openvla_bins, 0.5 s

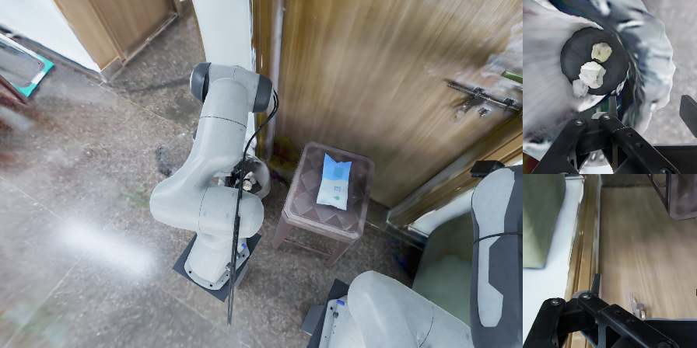R 507 21 588, 21 2 98, -86 -48 19, 87. L -188 -2 1346, 13 46 88, -99 6 12, 62. Camera 1500, 0 -45 -89

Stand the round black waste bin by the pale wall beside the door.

128 128 128 128 128 128 254 128 130 130 127 128 128 181
